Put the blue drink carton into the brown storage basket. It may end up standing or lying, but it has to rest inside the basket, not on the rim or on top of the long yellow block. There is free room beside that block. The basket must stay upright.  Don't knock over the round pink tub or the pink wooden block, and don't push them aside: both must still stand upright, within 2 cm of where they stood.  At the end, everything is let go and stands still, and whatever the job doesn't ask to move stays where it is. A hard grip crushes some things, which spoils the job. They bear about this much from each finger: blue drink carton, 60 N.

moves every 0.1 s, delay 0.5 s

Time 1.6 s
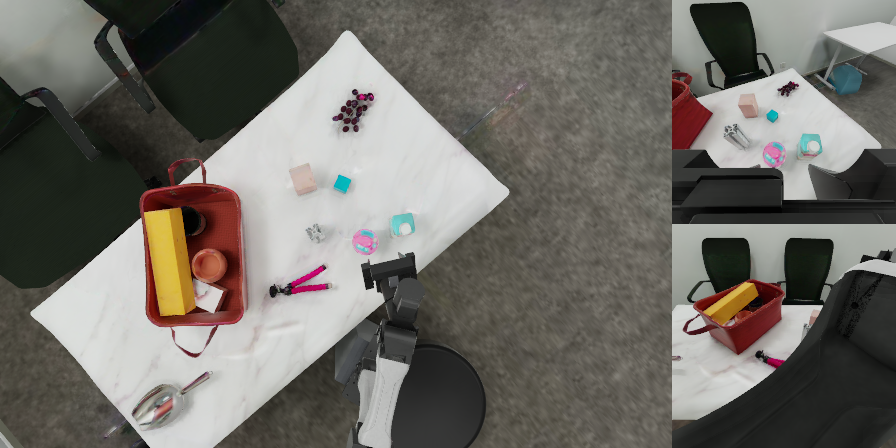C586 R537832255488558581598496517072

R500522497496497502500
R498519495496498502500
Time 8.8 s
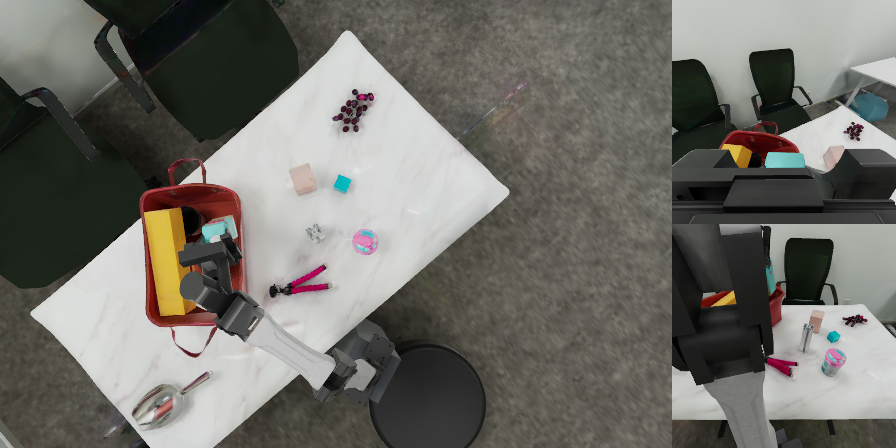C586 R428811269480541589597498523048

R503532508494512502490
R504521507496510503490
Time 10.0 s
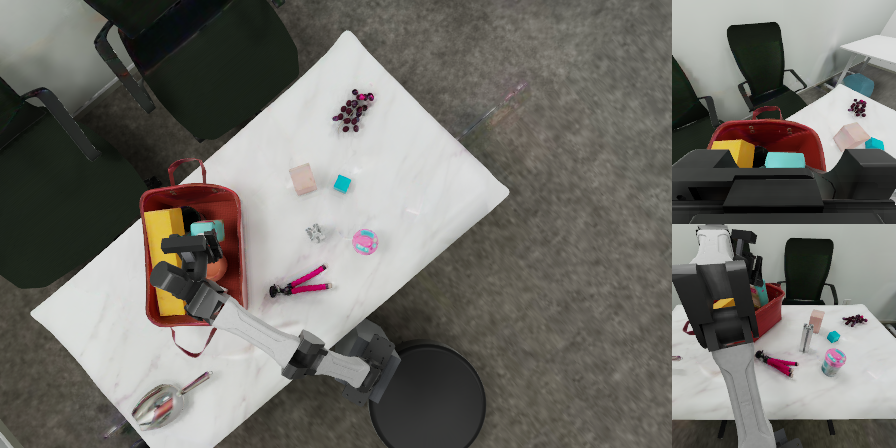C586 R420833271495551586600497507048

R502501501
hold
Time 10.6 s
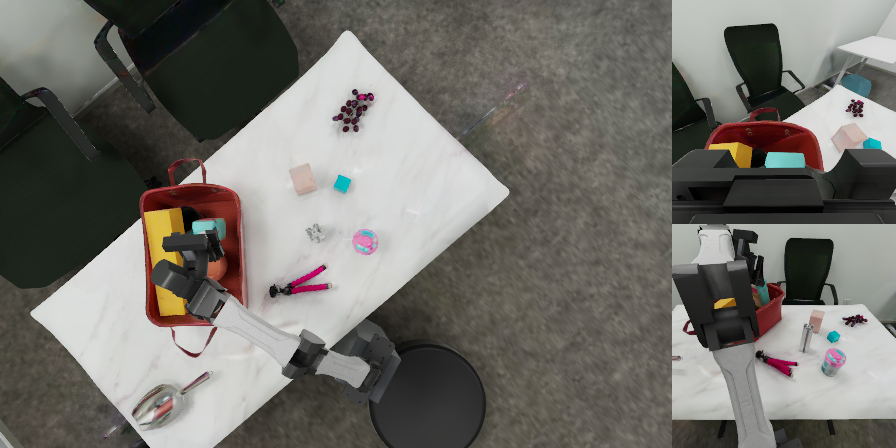C586 R421833272497550586600497505048

hold
hold
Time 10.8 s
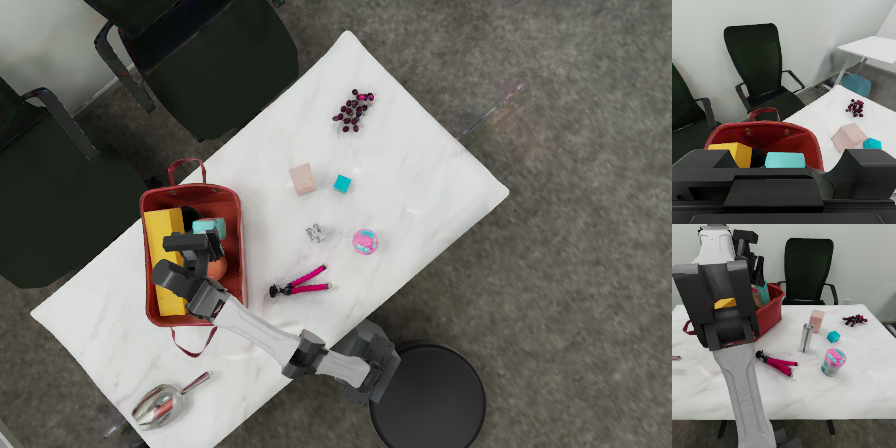C586 R421834272497550586600497505048

R500498499
hold
hold
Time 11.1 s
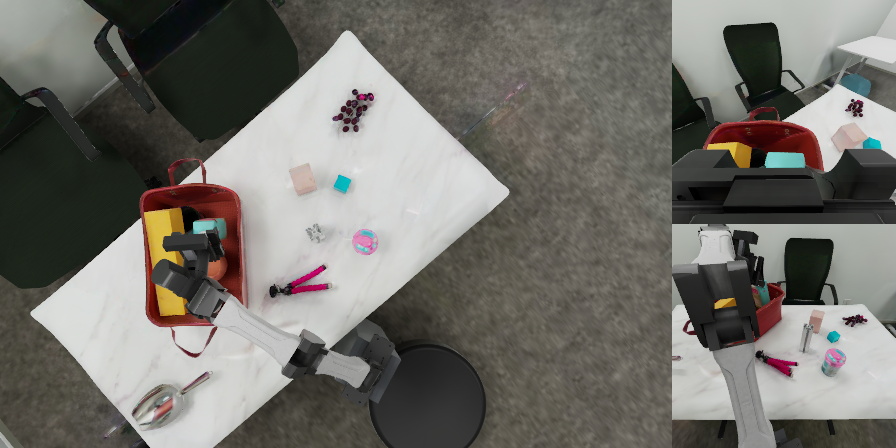C586 R421834272497550586600496505048

R500498499
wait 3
R500509500498501500490
R499518502496502500490
R497531503495503501490
R494544506493504501490
R492555506492504500490
R491562505491505499490
R493559503492504498490
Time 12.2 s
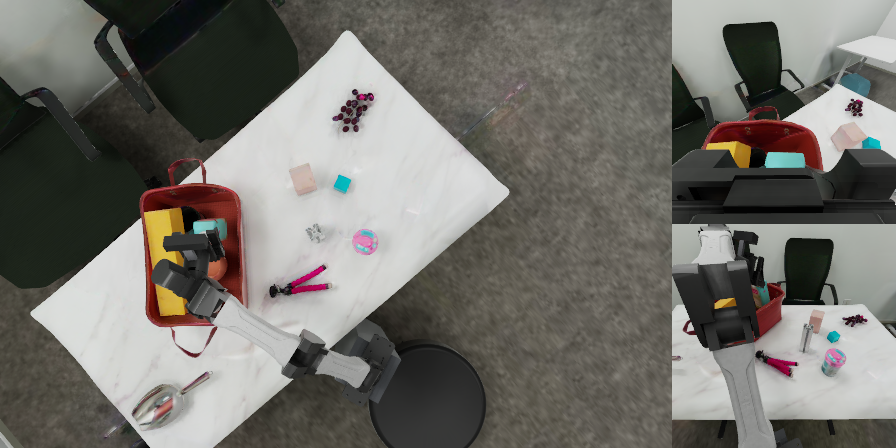C586 R422835271498551586600496505048

R494554502492503499490
R496544501494502499490
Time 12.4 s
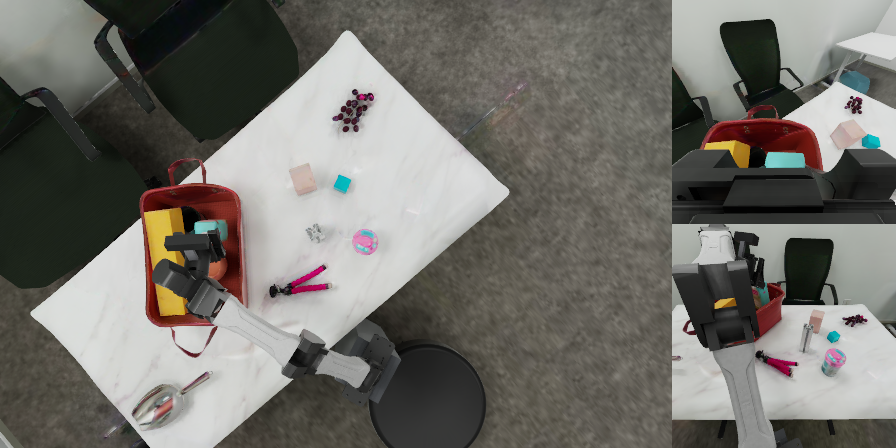C586 R421836272499552585600498503048

R497539502495501500490
R498535502497501500490
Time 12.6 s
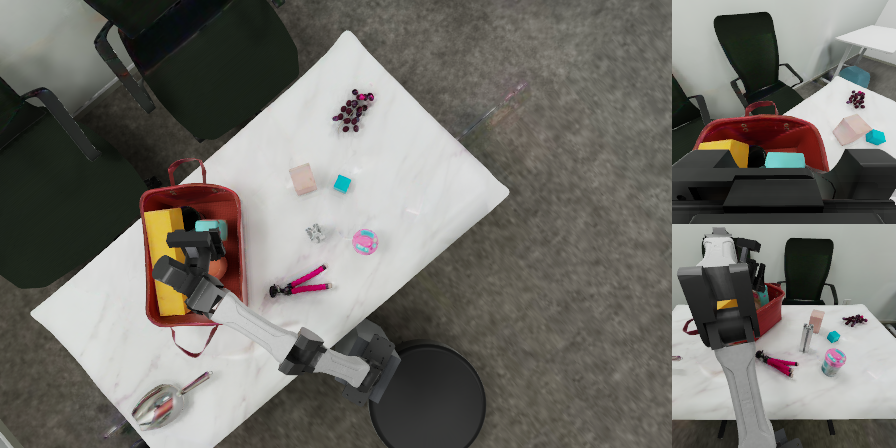C586 R420843272501555583600498500048

R500532502497500499490
R500523502497500499490
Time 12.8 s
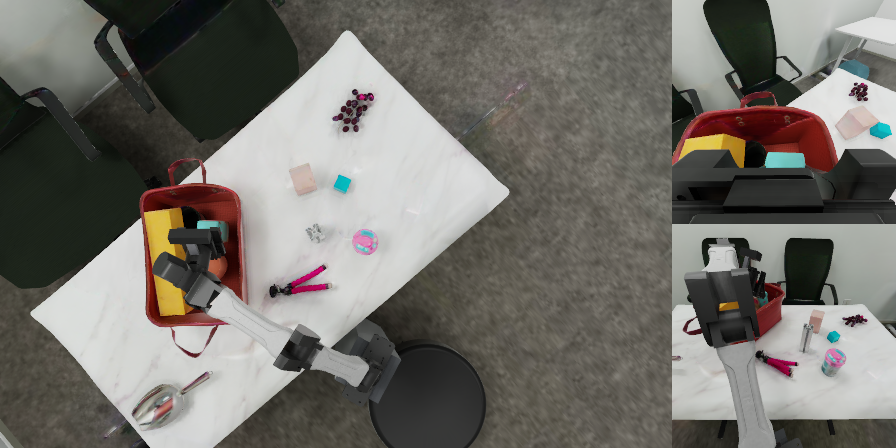C586 R420850272503558581600497499048

R500514502
R499510503
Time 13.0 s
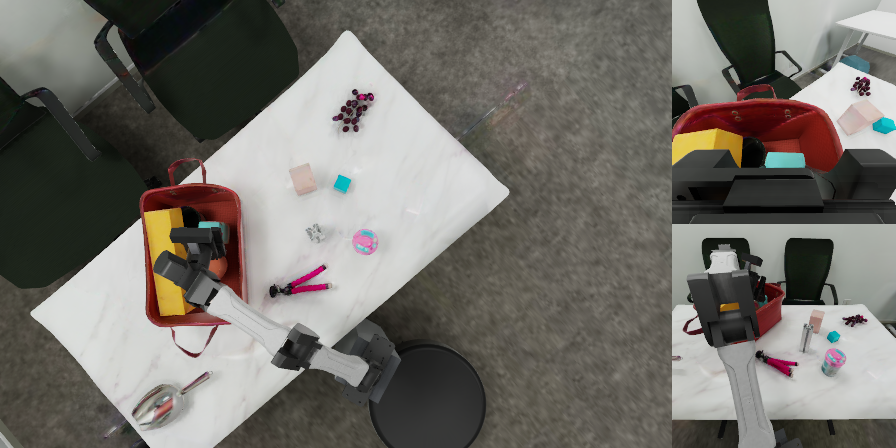C586 R419854272503559581600498498048

R499510502
R499510502
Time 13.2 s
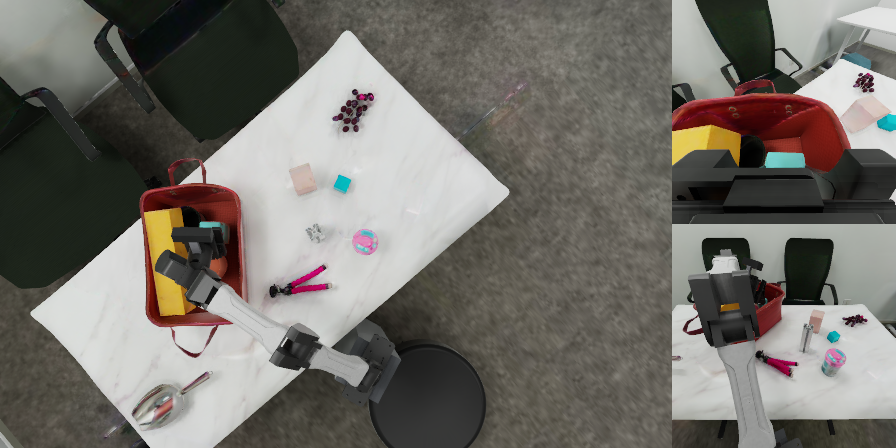C586 R419857272503560580600497498048

R499510502
R499510502
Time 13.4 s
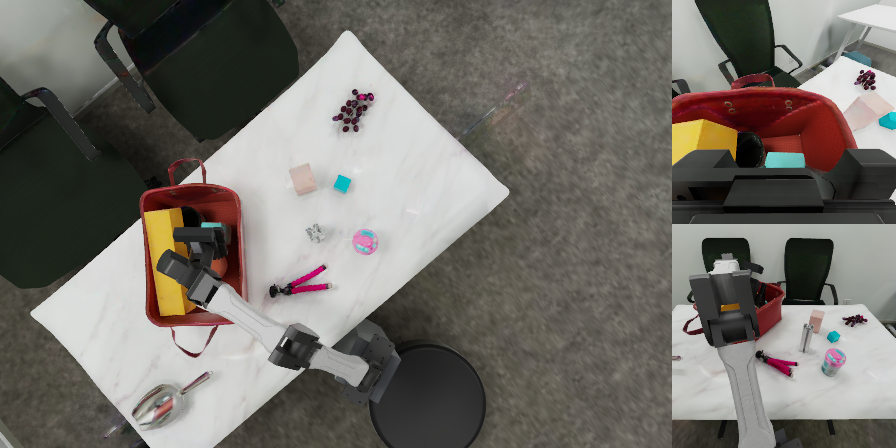C586 R420859272504560580600497498048

R499510501
R499510501
R499509500
R500506500
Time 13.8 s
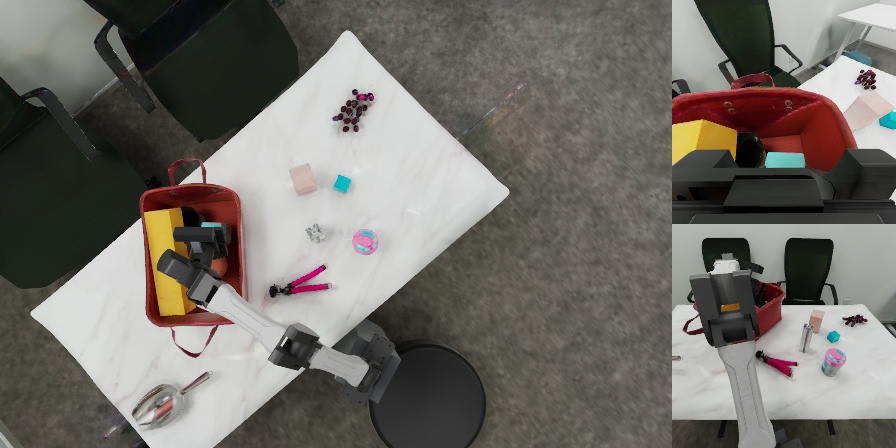C586 R420859272503560580600497498048

hold
hold
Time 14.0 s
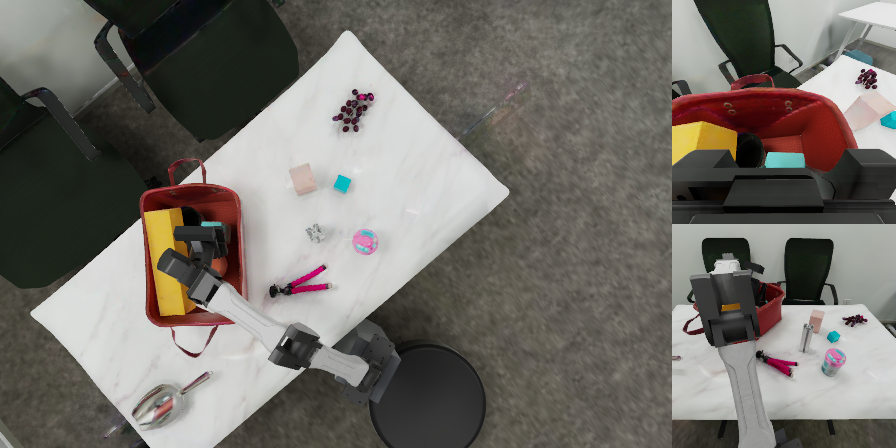C586 R420860272503561580600498498048

hold
hold
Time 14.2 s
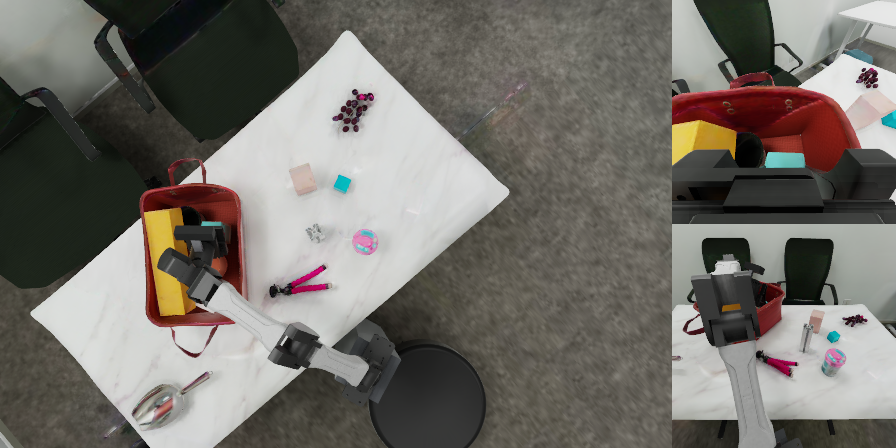C586 R419861272503561579600497498048

R501500500500500499515
R501500500500500499515
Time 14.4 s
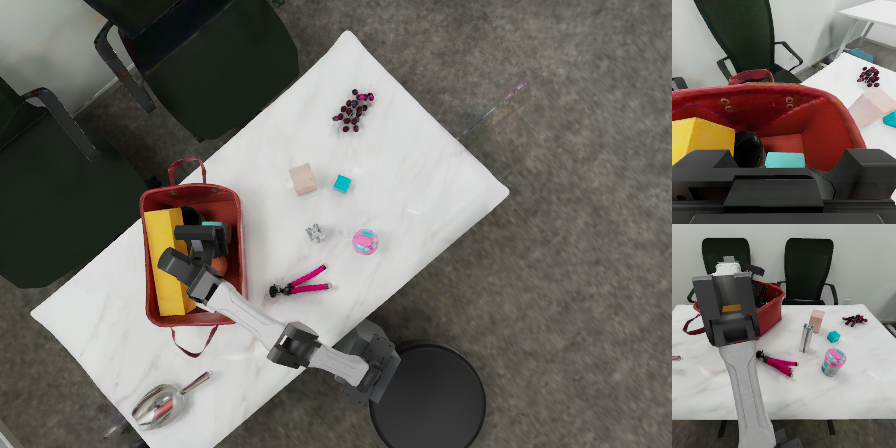C586 R419862272503561579600497498048

R501492497500500499514
R501483494
R500466488502499500500
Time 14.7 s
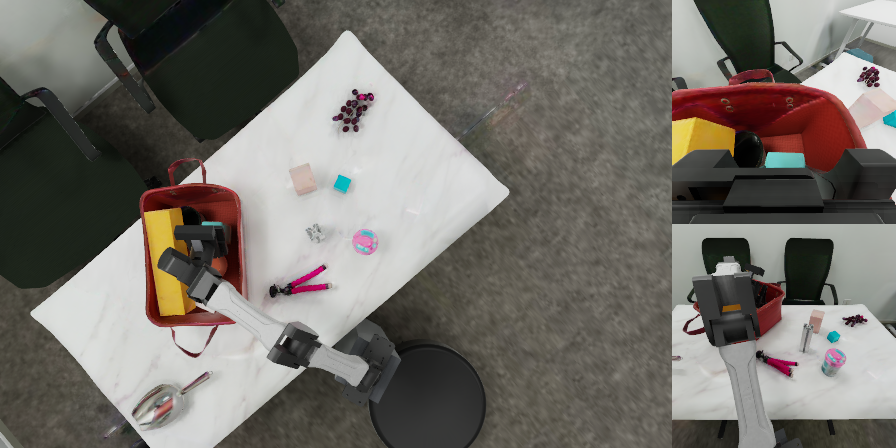C586 R419862272503561579600497498048

R496448484505497503500
R498437477507494504513
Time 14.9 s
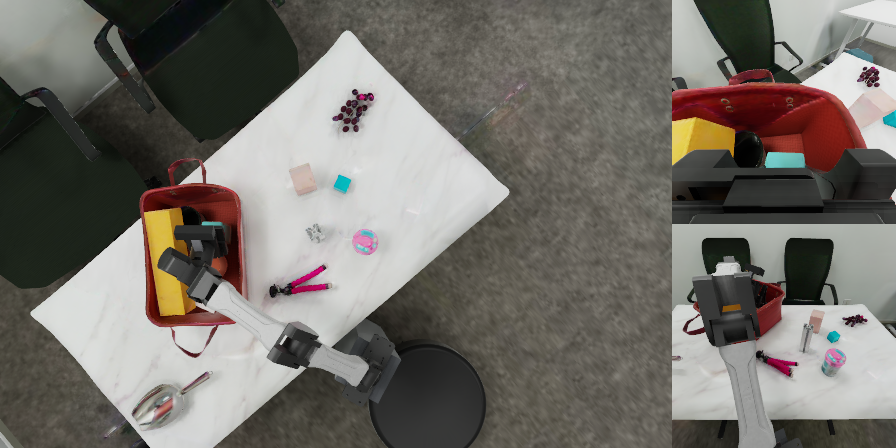C586 R419862272503561579600497498062

R499425470508491505513
R502424468508488505506
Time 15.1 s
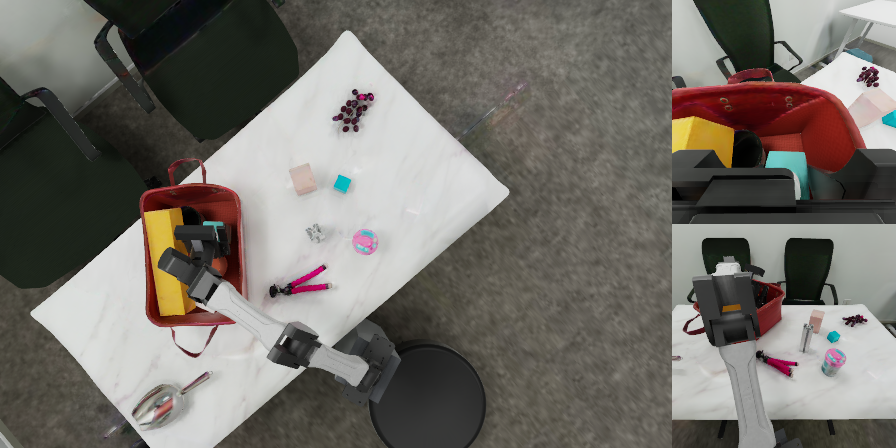C586 R420862272505562578600495498062

R504434470506488504500
R505455476504489501500
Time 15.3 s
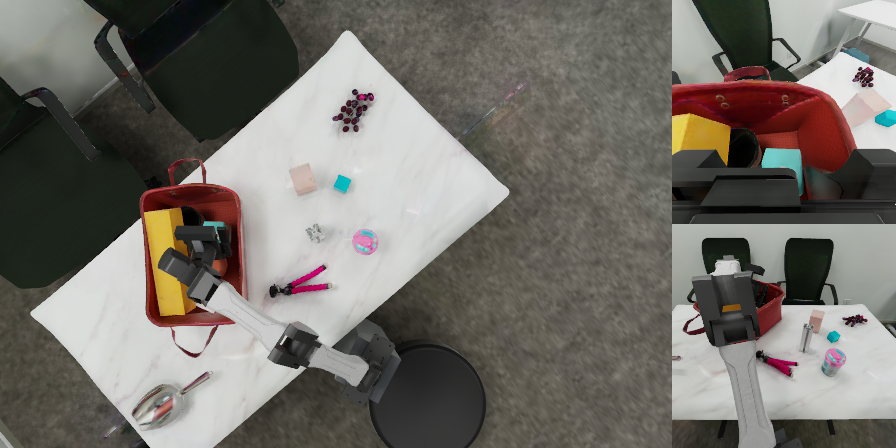C586 R422861271506563577600493498061

R502472480501490499500
R499484485500492499500
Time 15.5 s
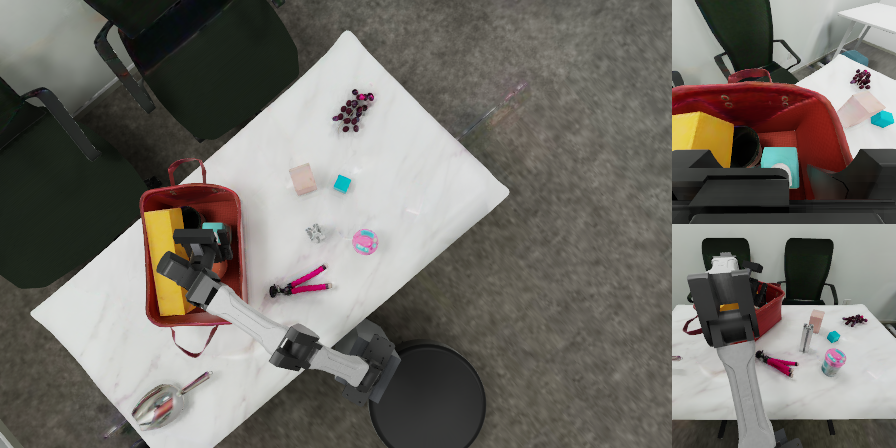C586 R421853267503562579600494501075

R498487488500494499500
R498486489501495500500
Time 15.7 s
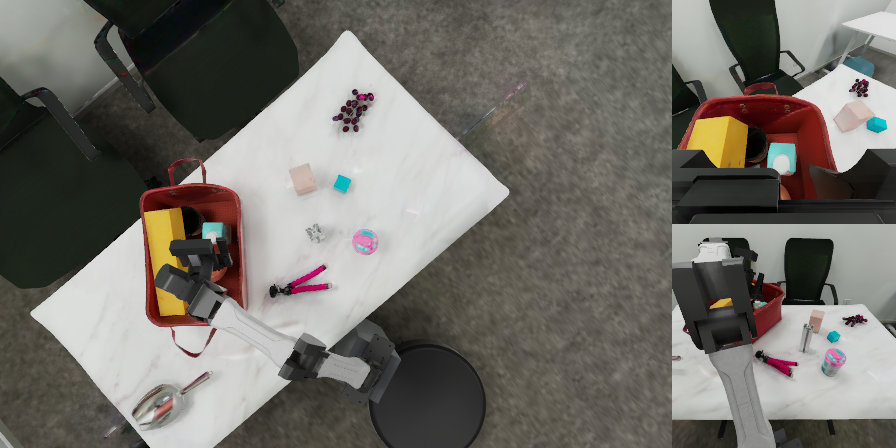C586 R422842263497558581600498506075

R498484489501496501500
R498484489501496501500
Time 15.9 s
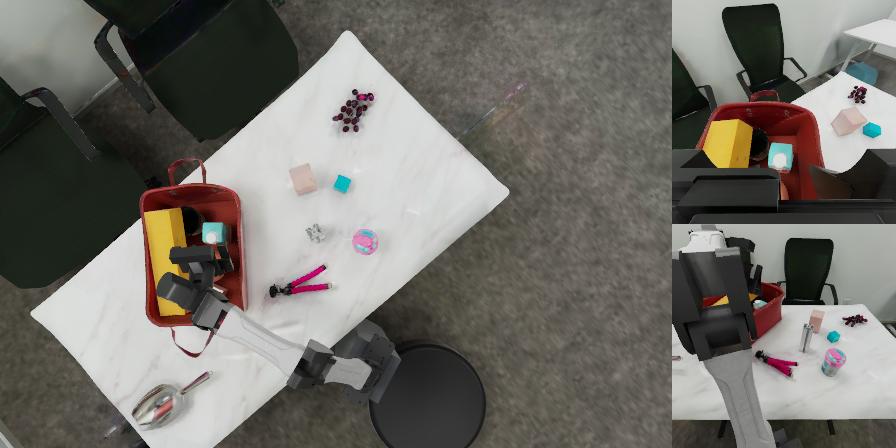C586 R423838261494557582600497509075

R498484490501496502500
R499485491501497502500
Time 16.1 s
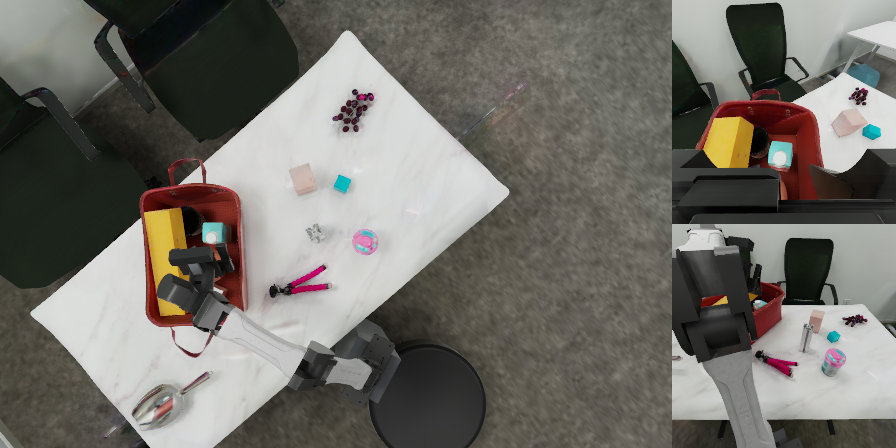C586 R423838261493558581599496511075

R500490495
R501496498
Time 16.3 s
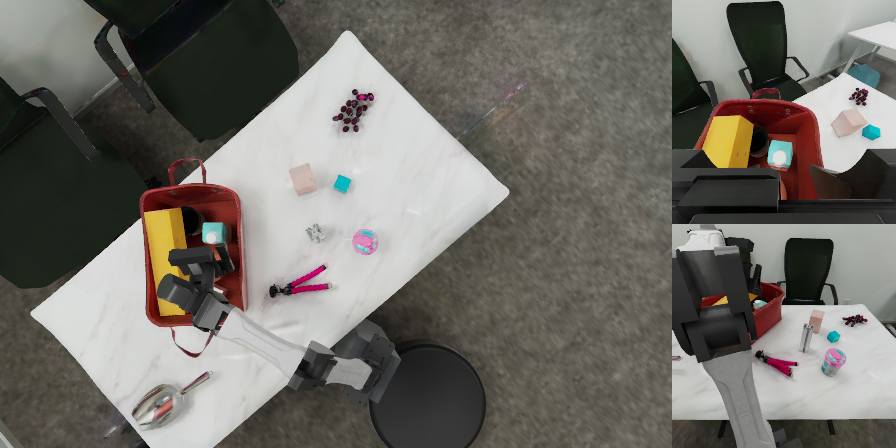C586 R423839261493558581599496511075

R500502500
R500503500
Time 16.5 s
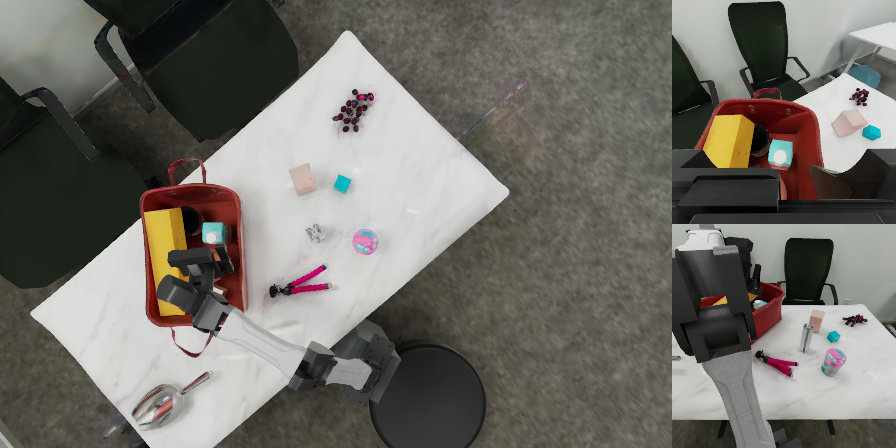C586 R422837259492558581599496513075

R500503500
R500503500
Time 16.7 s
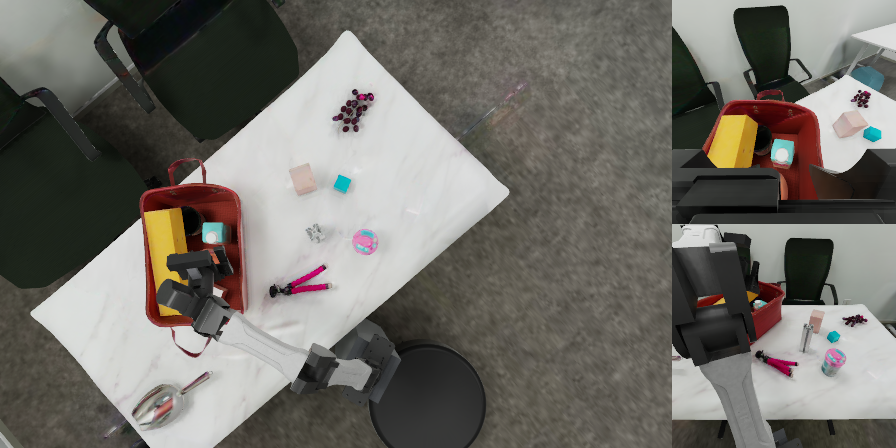C586 R422834258490557582599498514075

R500503500
R500503500
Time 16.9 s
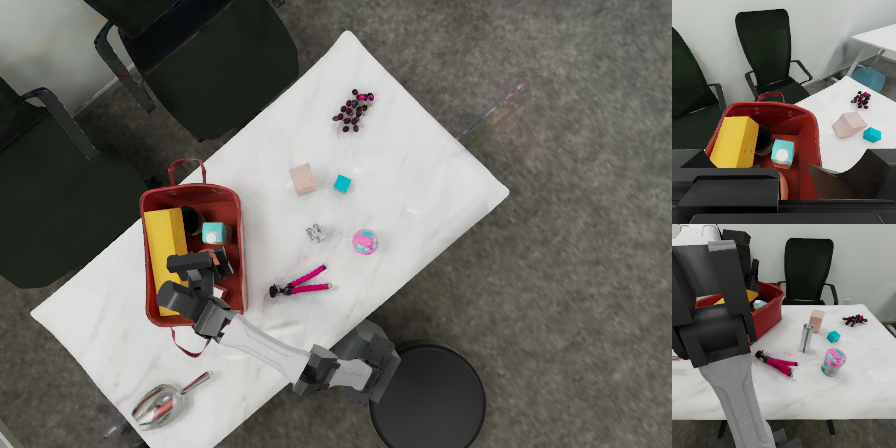C586 R422834258489557582599498514075

R500502500
R500502500
